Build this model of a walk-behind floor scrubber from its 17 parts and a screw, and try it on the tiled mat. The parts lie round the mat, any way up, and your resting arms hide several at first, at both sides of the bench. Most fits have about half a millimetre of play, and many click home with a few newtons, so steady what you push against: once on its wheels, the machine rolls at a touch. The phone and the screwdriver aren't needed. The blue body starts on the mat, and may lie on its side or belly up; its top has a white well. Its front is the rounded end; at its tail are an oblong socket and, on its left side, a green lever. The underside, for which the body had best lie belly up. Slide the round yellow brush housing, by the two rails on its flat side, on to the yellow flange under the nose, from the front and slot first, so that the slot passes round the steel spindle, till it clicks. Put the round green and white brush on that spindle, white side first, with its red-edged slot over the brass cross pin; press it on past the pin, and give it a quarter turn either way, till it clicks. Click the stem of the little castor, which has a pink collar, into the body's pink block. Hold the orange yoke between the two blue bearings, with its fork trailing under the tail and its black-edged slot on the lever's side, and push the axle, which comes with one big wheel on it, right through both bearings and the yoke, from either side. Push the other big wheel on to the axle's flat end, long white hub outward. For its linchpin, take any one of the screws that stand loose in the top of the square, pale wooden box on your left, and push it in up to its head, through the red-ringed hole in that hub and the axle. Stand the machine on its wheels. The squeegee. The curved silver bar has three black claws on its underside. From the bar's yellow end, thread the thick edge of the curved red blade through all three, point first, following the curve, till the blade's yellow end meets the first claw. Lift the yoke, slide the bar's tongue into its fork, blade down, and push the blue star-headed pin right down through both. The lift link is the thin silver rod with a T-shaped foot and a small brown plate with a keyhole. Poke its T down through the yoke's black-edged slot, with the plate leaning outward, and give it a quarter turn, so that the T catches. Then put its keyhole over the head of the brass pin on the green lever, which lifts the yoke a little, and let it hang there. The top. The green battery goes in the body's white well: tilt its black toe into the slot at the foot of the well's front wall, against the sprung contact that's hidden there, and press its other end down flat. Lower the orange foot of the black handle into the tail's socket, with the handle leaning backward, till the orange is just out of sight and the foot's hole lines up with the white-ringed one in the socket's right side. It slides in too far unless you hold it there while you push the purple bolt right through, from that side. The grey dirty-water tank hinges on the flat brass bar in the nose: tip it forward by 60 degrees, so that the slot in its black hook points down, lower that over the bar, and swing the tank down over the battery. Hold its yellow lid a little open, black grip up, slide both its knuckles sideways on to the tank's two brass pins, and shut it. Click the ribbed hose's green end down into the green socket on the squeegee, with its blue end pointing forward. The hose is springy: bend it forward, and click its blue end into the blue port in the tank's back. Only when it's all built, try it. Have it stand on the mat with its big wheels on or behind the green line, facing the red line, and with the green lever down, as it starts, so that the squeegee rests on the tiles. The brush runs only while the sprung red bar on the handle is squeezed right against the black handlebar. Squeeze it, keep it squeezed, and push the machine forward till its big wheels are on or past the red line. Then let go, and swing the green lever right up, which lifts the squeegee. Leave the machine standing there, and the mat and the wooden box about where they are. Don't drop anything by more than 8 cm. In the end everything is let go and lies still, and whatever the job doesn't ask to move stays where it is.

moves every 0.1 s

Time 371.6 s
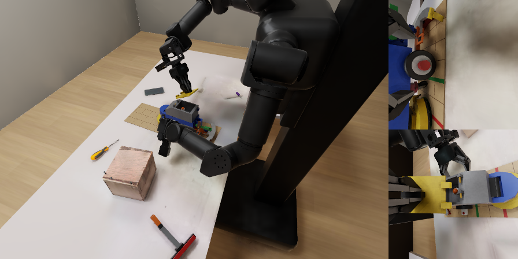C547 R489650451539585465554510584012e525568519 L482700429533571562410503544092e528636343

R501505499514490509490
R501506499514491509490
R502508499509495505490
R502508498503498501490
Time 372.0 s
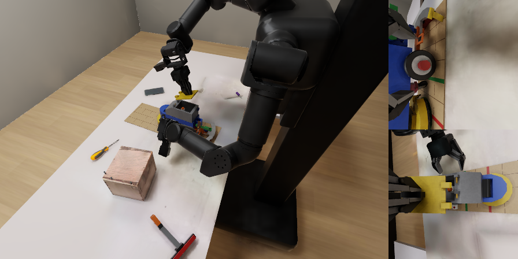C547 R489653450533593482545501589012e522563515 L482700429533571562410503544092e528636343

R501510501
R500509500
R500508500e496498494
R500508499e496497493
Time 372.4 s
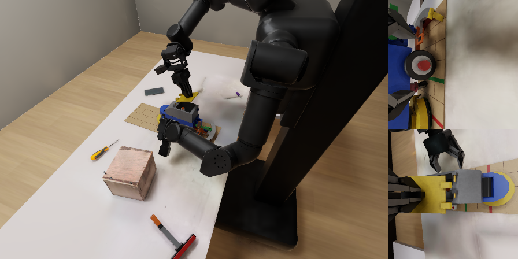C547 R490657450534592482545501589012e521564514 L482700429533571562410503544092e528636343

R499507501501499501490
R499505501
R500502500
hold
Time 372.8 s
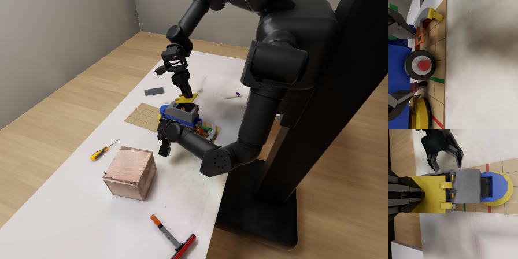C547 R489658451533593483545501589012e521564513 L482700429533571562410503544092e528636343

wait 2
L503507506
L505512510
L506512511
L502506506
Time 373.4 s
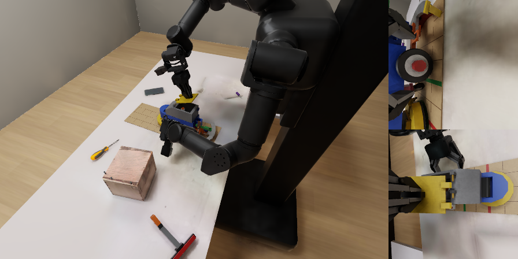C547 R489658450533593483545501590012e521564513 L484703432533571562410503544092e528636346

L501505505
L501506506
L502506506
L501504504
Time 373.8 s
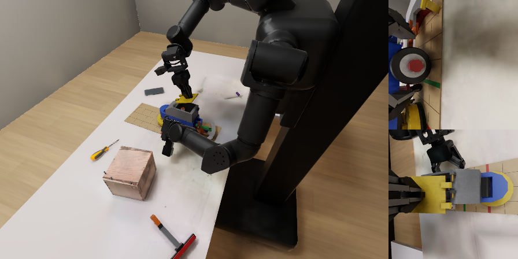C547 R489658451533593483545501590012e521564513 L485706434533571562410503544092e528637347

L501504504
L501505505
L502505506
L501504505
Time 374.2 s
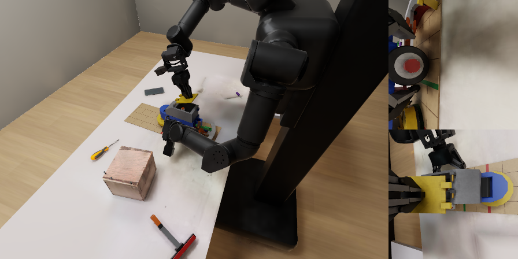C547 R489658451533593483545501590012e521564513 L486707436533571562410503544092e528637349

L500502503
hold
L499500500500500501460
L499500500500500501460
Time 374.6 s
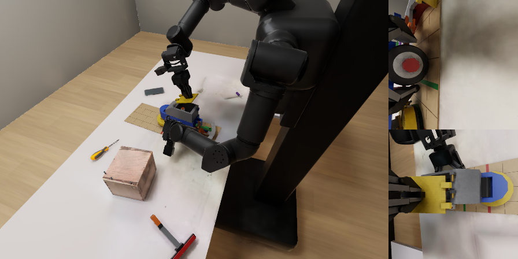C547 R489658451533593483545501590012e521564513 L486708436533571562410503544077e528637349

L500500500500501500460
L500500500500501500460
L500500500500500500460
L500500500500500500460
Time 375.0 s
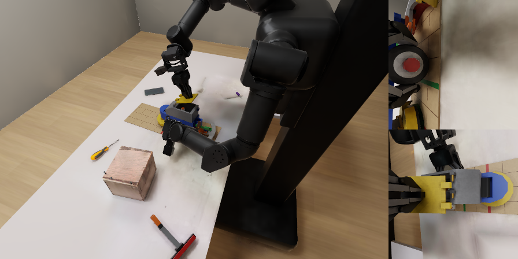C547 R489658451533593483545501590012e521564513 L486708436533571562411502545072e528637349

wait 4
R500501500
R500502500
R500504500
R500506500
R500507500
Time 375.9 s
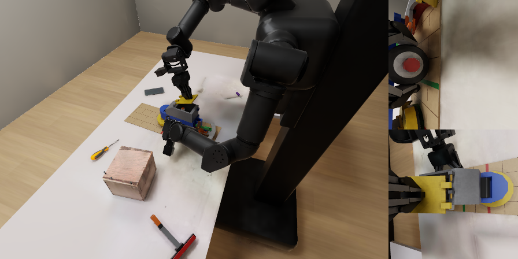C547 R489660451533593483545501590012e520565513 L486708436533571562411502545072e528637349

R500507500e497497494
R500506500e496497494
R499505501
R499503500
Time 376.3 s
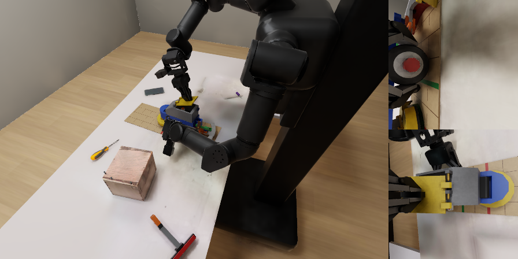C547 R489663450533593483545501590012e519565511 L486708436533571562411502545072e528637349

hold
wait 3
R500499499
R499499498
R499499497
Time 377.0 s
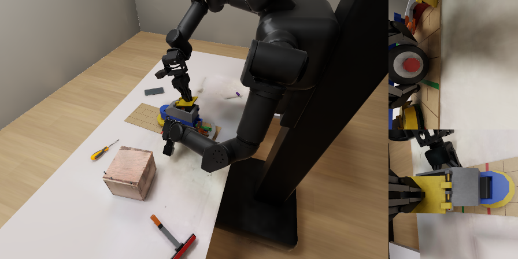C547 R489663450533593483544501590012e519565511 L486708436533571562411502545072e528637349

R498499497
R498500497
R499500497500500499490
R499499497
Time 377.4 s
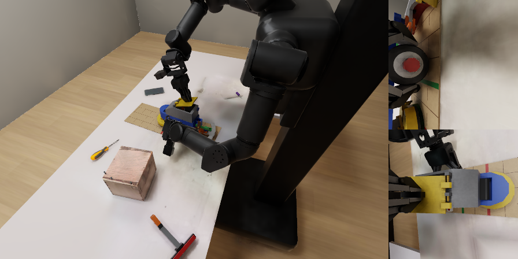C547 R488663449533593484544500590012e518565510 L486708436533571562411502545072e528637349

R499499496
R499499495
R499499495
R499500495500499500490
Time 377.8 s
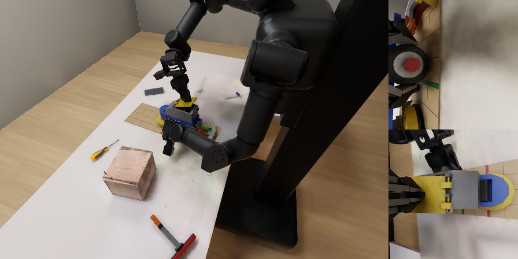C547 R488663448533593484544500590012e518565509 L486708436533571562411502545072e528637349

R499500495
R499500495
R499500494
R499500495
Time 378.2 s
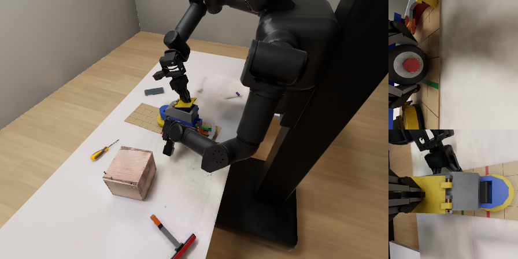C547 R487663447534593485543499590012e517566507 L486708436533571562411502545072e528637349

R499500495
R500500496
R500500497
R500500497
R500500497
R500500497
R500500497
R500500497
R500500497
R500500497
R500500497
R500500497
R500500497
R500500498
hold
R500500499500502500490
R500501500
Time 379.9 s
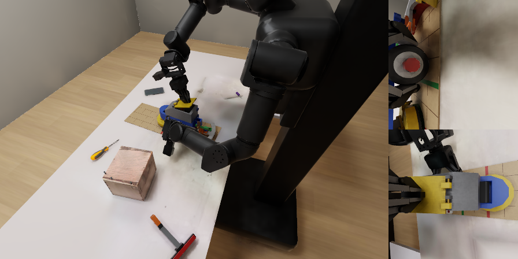C547 R487663447534593485544499590012e517566507 L486708436533571562411502545072e528637349

R500500499
R499500498
R499500497
R498500497
R498500496
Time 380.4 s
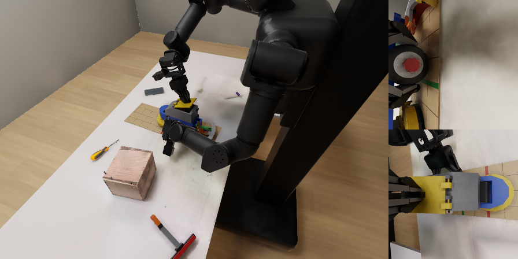C547 R487663447534593485544498590012e517566507 L486708436533571562411502545072e528637349

R498500495
R498501495
R497501495
R498500495
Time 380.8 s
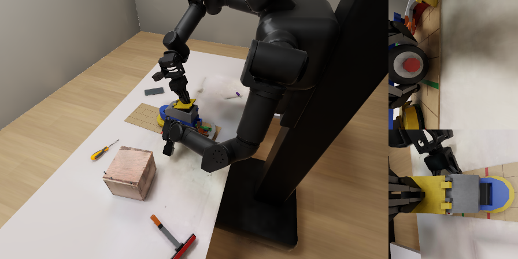C547 R486663445534593485544499590012e517566506 L486708436533571562411502545072e528637349

R499500498
hold
hold
R500503499502500506490
R502506498505500511490
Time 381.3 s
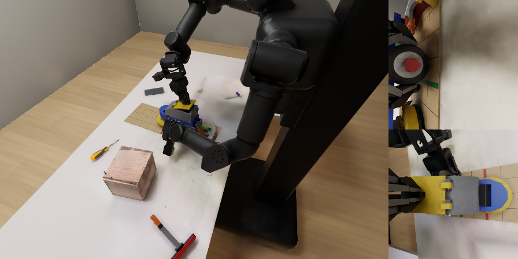C547 R487664445529595487545499590012e517565506 L486708436533571562411502545072e528637349

R503507499506499512490
R502506500506499511490
R502504500504500507490
R502504500504500507490
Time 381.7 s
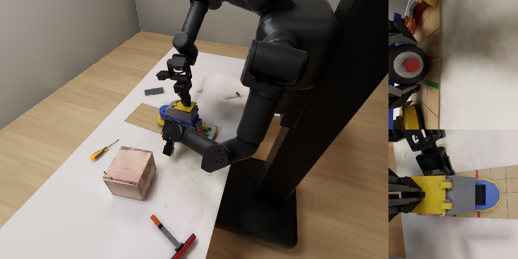C547 R487667445515599494545499589012e517560506 L486708436533571562411502545072e528637349

R501506500504499510490e497484490
R501504500503499506490e496484489
R501502501503499504490
R501503500503500506490
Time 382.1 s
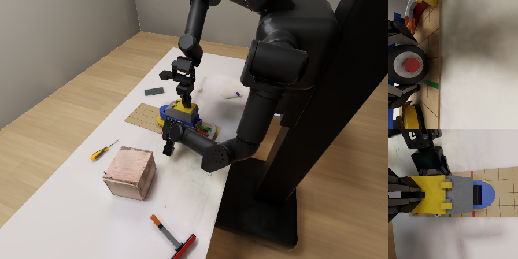C547 R488669445506600498545499589012e516556503 L486708436533571562411502545072e528637349

R501501500502499504490
Re499495496
hold
hold
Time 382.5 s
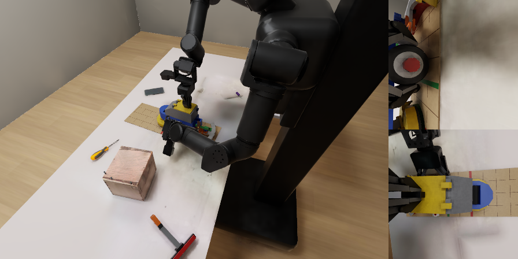C547 R488669445504600500544499590012e515555501 L486708436533571562411502545072e528637349

hold
hold
R500500500500500500514 L500500500500500500520
R500500500500500500512 L500500500500500500520
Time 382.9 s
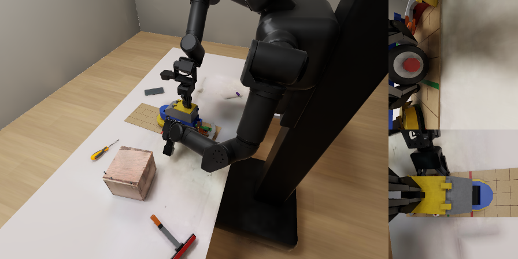C547 R488669445503600500544499590017e515555501 L486708436533571562411502545080e528637349

R500500500500500500509 L500500499500500500517
L499500499500500500505
hold
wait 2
R500493500 L496494493
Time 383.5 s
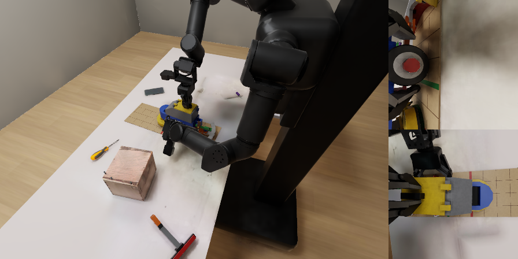C547 R488668445503600500544499590022e515554501 L486707436533571562411503545091e528637349

R500485500 L493487488
R499477500 L492487486
R498475500 L494489489
R498478500 L495492491
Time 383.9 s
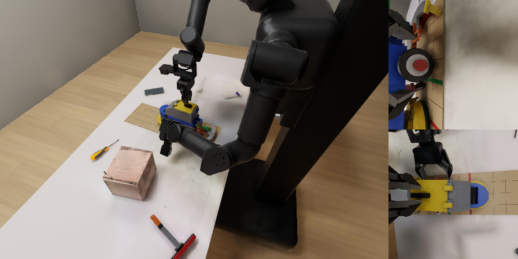C547 R487660445503600500544499590022e517550503 L484702432533571562411502545091e528636345

R499482500e504484500 L496493493
R500488500e503488498 L498496495
R500495501 L497496495
L497495494
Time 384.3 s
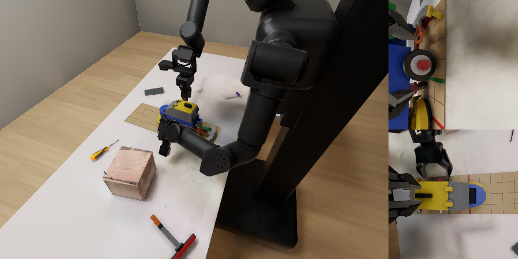C547 R487656445503600500544499590022e518546503 L483700430533571562411502545091e528636344

L496494493
L497495494
L497495494
L498495494
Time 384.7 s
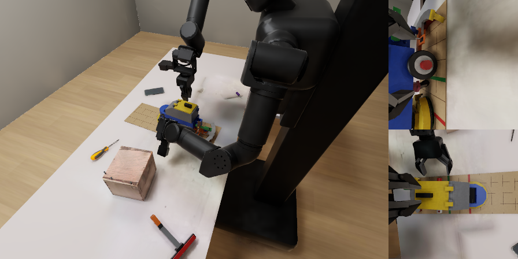C547 R487656445503600500544499590022e518546503 L481698428533571562411502545091e528635342

L498497495
L499499497
hold
hold
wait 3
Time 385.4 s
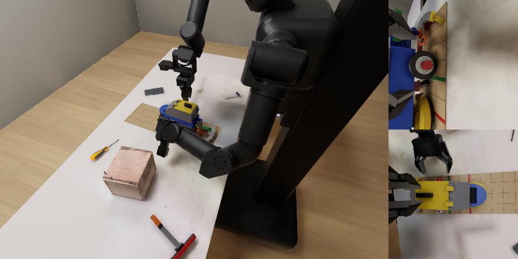C547 R487656445503600500544499590022e518546503 L481697427533571562411502545091e528635341

R503501500497506495519
R507502501493512490519
R506503503492514489512
R507503503492513489500
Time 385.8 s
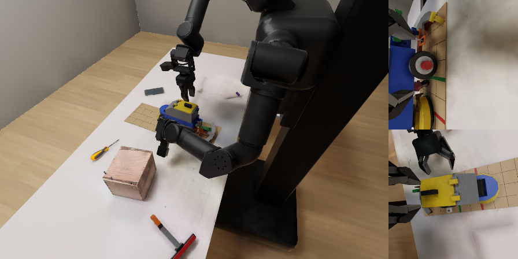C547 R491657445516598489557500582040e520550508 L481697427533571562411502545091e528635341

R507503502491513489500
R507503502491514488500
R507503502492514488500
R507503502492513489500
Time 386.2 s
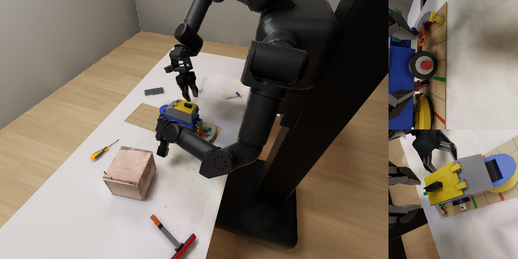C547 R494658445529592472572498569040e522557515 L481697427533571562411502545091e528635341

R507503502492513489500e510521517
R507503503492514488500e511521517
R507503502491514488500
R507503503492513488500
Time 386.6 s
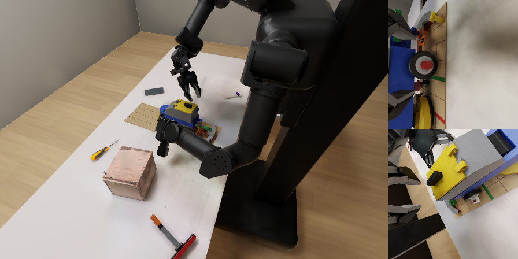C547 R498659446538581455583492555040e527564521 L481697427533571562411502545091e528635341

R508503503492513488500
R507503502492514489500
R507504503492514489500
R506503504492513489500
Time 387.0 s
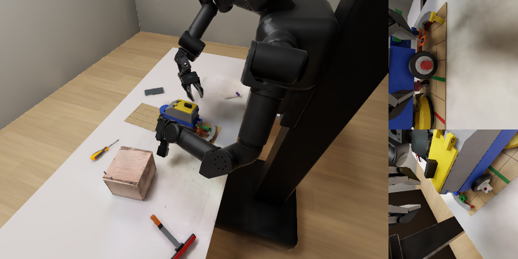C547 R501659447540568438590482539040e531570526 L481697427533571562411502545091e528635341

R504502505491514489500
R501501506491515490500
R499501508491515491500
R497500508491515492500
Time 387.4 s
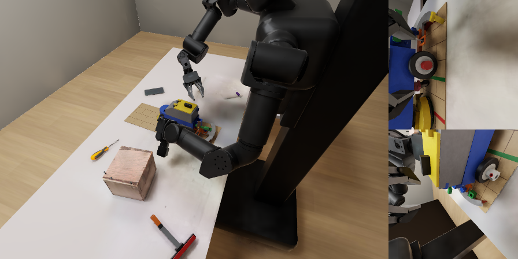C547 R501659449533553422594473522040e538576531 L481697427533571562411502545091e528635341

R497500508492515492500
R497499508492516492500
R496499509491516492500
R497500509491515491500
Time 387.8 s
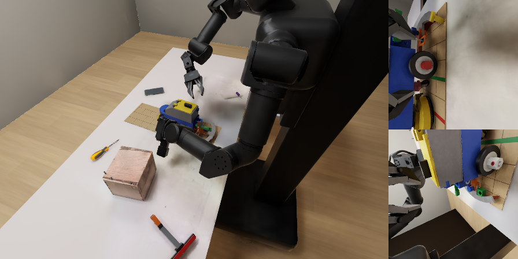C547 R500658451520538410593463505040e545580535 L481697427533571562411502545091e528635341

R497500509491515491500
R497499508491515492500
R497500509492515492500
R498500509491515492500
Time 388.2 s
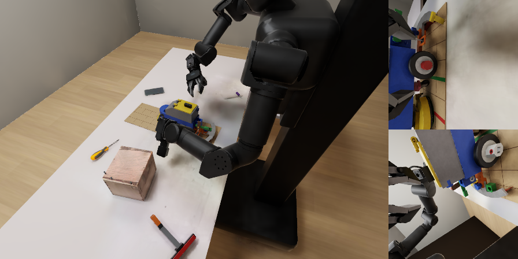C547 R498657455502524403587452490040e552584538 L481697427533571562411502545091e528635341

R498499508491515492500
R499500507491515491500
R498499507491515492500
R498500508491515492500
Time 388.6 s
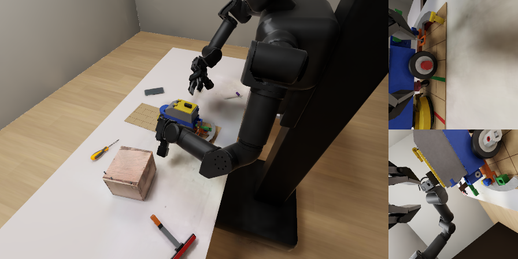C547 R496656458482512402577440479040e559587540 L481697427533571562411502545091e528635341

R499500510491516492500
R499501512492516492500
R500503515492516492500
R500505517492516493500
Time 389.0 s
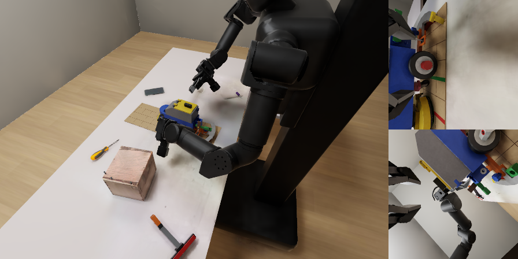C547 R495656463460503408563429470040e566590542 L481697427533571562411502545091e528635341

R501507519493516493500
R501506519493516493500
R501506520493516493500e522506502
R501506519493516493500e521506501
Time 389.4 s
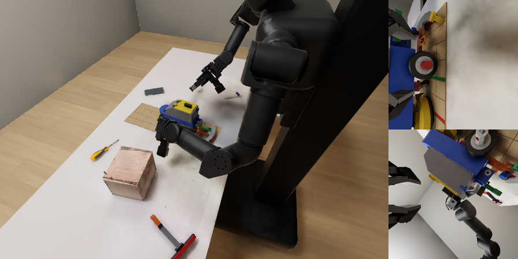C547 R494659472439499421547419464040e574592542 L481697427533571562411502545091e528635341

R501506520493517493500
R502506519492517493500
R502506519492516493500
R501507519493516492500
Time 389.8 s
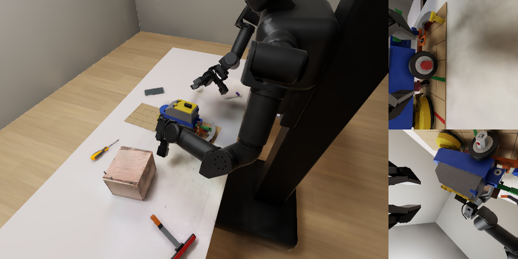C547 R494661480421499439529411464040e580593542 L481697427533571562411502545091e528635341

R500506520493516493500
R501505519493516493500
R501505519493517493500
R501505519493517493500
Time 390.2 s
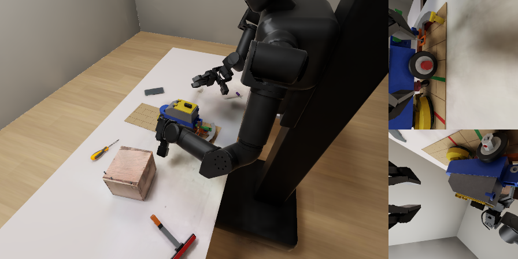C547 R494663489408503460511406469040e584594542 L481697427533571562411502545091e528635341

R502506518493516493500
R502506519493516494500
R505507519493516494500 L501506486494498502460
R508507518493516493500 L503512473488497503460
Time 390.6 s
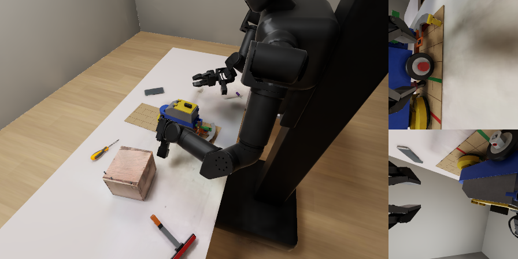C547 R495666498402510484494403478040e586595542 L481699423531576558410504543071e529634339

R512509518493516493500 L505514468487498503463
R514509518493516494500 L506514469487498503483
R515510518493516493500 L506515468487497503493
R514509518493516493500 L507514469487498503500
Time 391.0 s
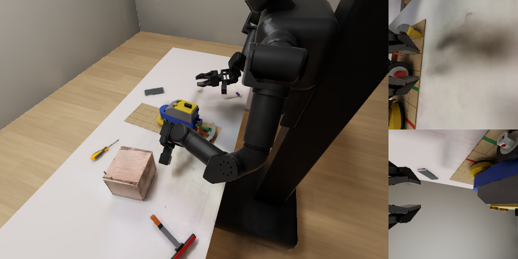C547 R501671506402520506480402492040e589596541 L483705409525587543408507538044e531632333

R514509519494517493500 L506514468487498504500e501492483
R514509519494517493500 L506514468487498504500e500491484
R514509517493516494500 L506512467487499504500
R513509518493516494500 L506510468487500504500
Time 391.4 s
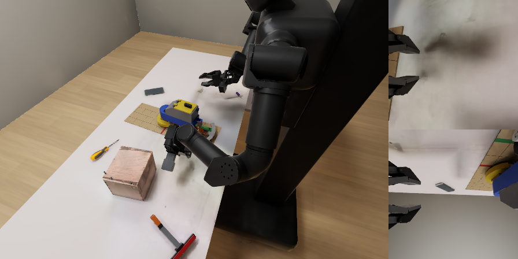C547 R507676514410532528469405508040e591597541 L484710395518595526406509533044e532629327

R513509519494516494500 L505506466487502504500
R512508519494516494500e508505497 L505503466488503504500
R513509518494516493500e508505497 L503502465488503504500
R514509518493517493500 L504501465488504504500
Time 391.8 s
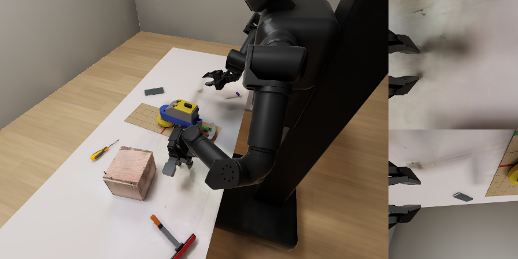C547 R513680523423545545463411526040e593598540 L485711380512599508407509535044e533625321

R513508518493517494500 L503501465489504505500
R512508519494517495500 L504501465489504504500
R513509519494517494500 L504501465488504504500e495486486
R514509518494516494500 L503500465488504504500e494486487
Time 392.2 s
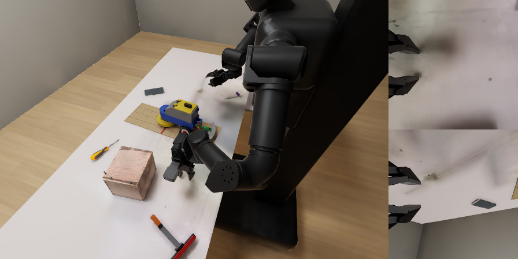C547 R520685530441558557463418544040e594599539 L486711365506599490408509538044e532620315

R513506513494515495500 L500498469489506505500
R512505509495513496500 L500497474491506504500
R509504507496510497500 L502498479493506502500
R506503505498506499500 L501499488497503501500
